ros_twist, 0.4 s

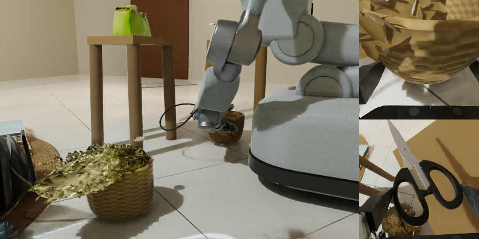R 223 -465 518, 75 4 -66, -23 -92 -32, 91. L 226 -135 53, 9 -88 -47, -99 -12 3, 101. Camera -152 1068 401, 43 -88 -23, -90 -44 0

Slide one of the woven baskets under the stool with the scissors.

right_twist: {linear: {x: -0.015, y: -0.166, z: -0.092}, angular: {x: -0.67, y: 0.08, z: -0.09}}
right_gripper: {position: 0.050}
left_twist: {linear: {x: 0.023, y: -0.185, z: 0.000}, angular: {x: 0.01, y: -0.01, z: 0.02}}
left_gripper: {position: 0.101}
